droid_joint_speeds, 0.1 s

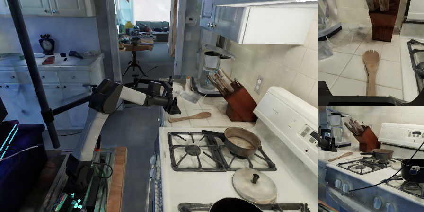R joints 51 125 92 12 36 12, 450 402 69, 93 21 -30, 23 -97 3, 52. Camera 300 -488 602, 4 87 -49, 100 -4 1

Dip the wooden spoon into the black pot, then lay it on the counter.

[0.01, 0.01, 0.01, -0.01, 0.01, 0.00, 0.30]
